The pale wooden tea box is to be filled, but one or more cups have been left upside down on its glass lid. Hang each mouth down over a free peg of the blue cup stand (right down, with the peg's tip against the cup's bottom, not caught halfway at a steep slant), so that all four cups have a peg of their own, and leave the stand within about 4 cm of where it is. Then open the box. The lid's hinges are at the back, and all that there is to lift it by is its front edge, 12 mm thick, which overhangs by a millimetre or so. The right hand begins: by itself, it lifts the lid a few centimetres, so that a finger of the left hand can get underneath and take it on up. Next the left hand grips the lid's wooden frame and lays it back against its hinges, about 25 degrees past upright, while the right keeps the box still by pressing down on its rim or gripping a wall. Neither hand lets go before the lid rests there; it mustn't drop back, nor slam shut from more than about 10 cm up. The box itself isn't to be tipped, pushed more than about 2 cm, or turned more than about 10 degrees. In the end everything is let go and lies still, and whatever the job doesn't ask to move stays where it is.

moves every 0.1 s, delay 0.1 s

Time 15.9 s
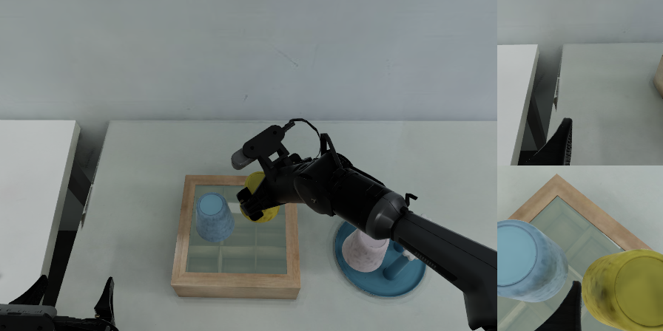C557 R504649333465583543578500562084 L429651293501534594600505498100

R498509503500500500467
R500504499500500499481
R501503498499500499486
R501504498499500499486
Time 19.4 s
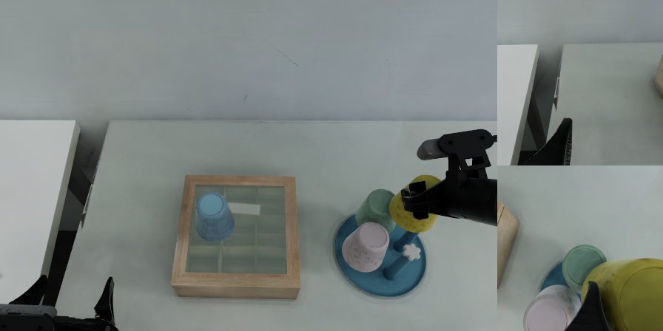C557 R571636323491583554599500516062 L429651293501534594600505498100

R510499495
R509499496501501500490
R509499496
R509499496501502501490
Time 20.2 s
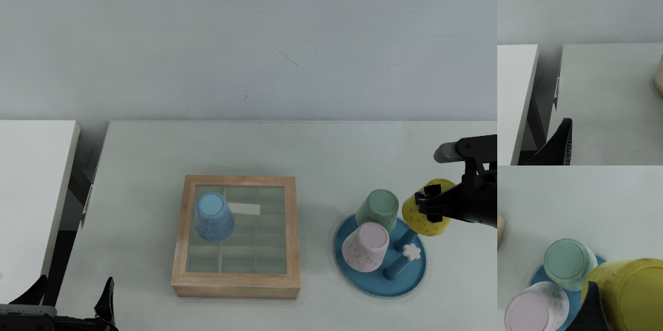C557 R577637322492584554599501512062 L429651293501534594600505498100

R501497498
R501497498
R500498498
R500499499
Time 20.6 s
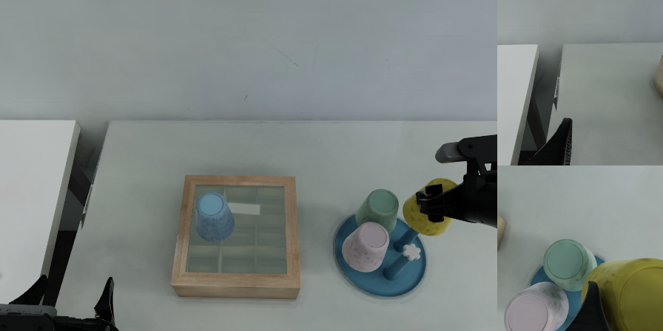C557 R577636322492583555599501512062 L429651293501534594600505498100

R500500499
hold
hold
R501504499
R502508499500499500490
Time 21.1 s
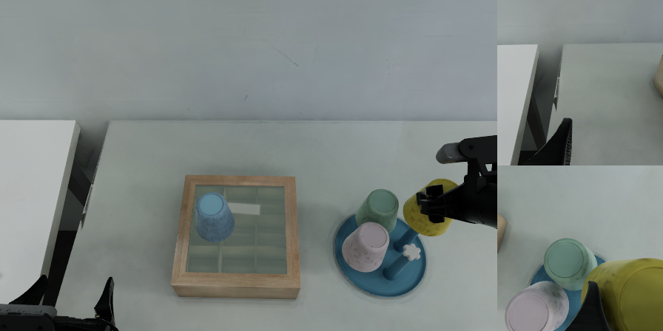C557 R577636321492583555599501512062 L429651293501534594600505498100

R502521500500498499490
R502530502501497499490
R502538503501497499490
R501542504501497500490
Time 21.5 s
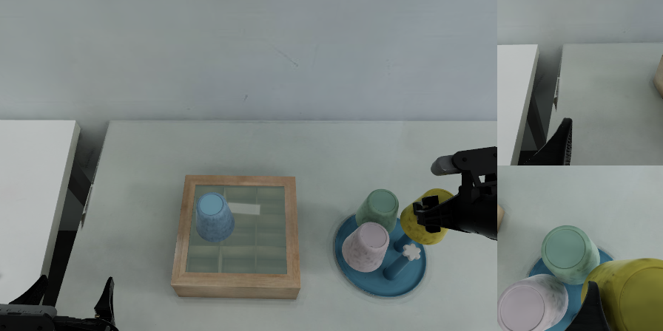C557 R577643320491584554599501515062 L429651293501534594600505498100

R501540505501497500490
R501537505502497500490
R502532505502497499490
R502528504501497499490
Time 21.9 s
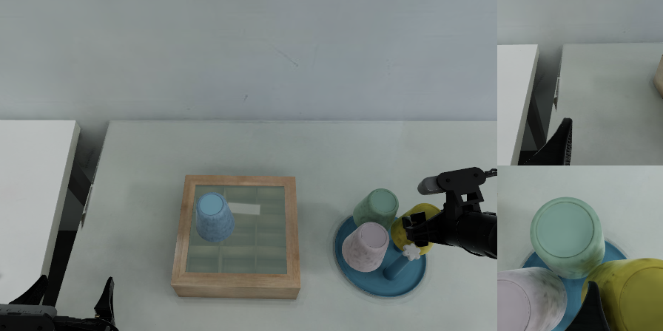C557 R577656320488583554598502519062 L429651293501534594600505498100

R502518504501498499514
R502509503501499500510
R501506501500500500506
R501504501
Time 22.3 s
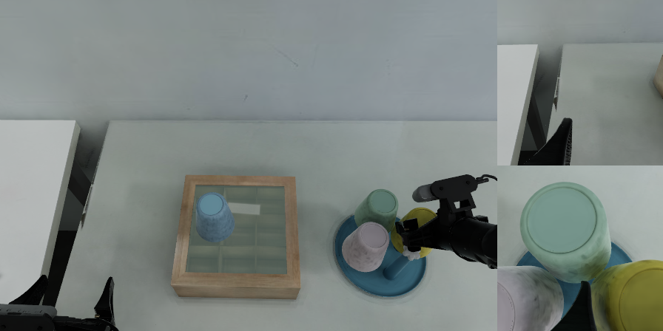C557 R577661321486582555598501522072 L429651293501534594600505498100

R501504501
R501504501
R501493499
R501482496
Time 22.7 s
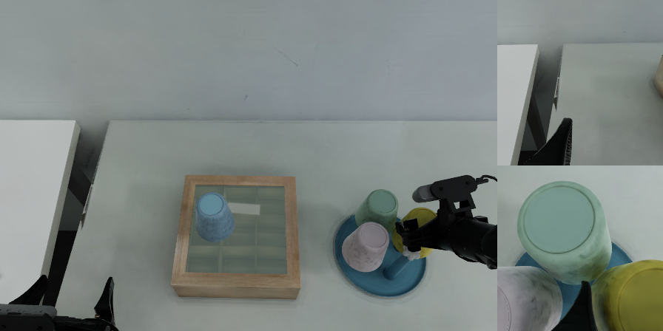C557 R577662321487582555598501522072 L429651293501534594600505498100

R502464493
R503449490
R503460492
R502478494
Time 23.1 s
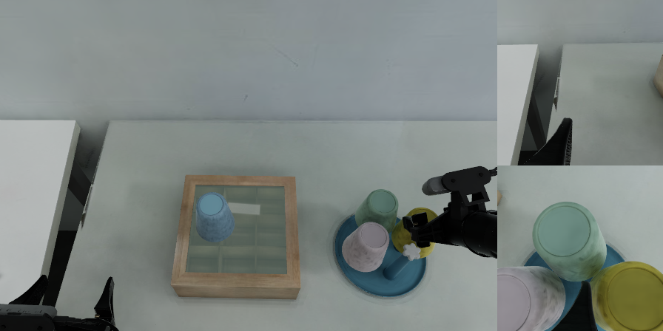C557 R577651319486582555598502522072 L429651293501534594600505498100

R501492496
R501495498
R501495499
R501495500
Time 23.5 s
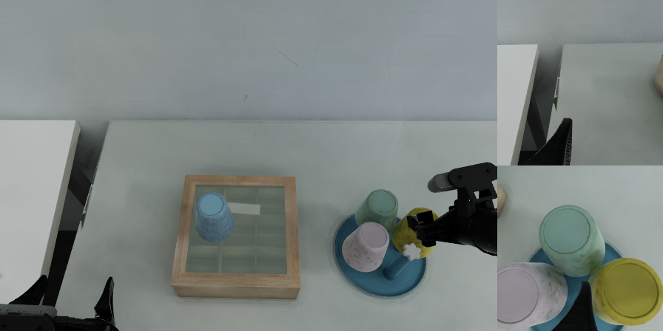C557 R577649318486583554598502522072 L429651293501534594600505498100

R501496500
R501497500
hold
hold
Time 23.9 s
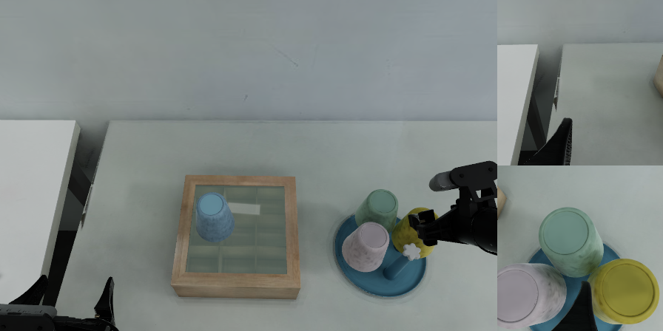C557 R578648318487583555598501522072 L429651293501534594600505498100

hold
hold
R490496500500498500500
R480492500500496500500
R467488499500493500500
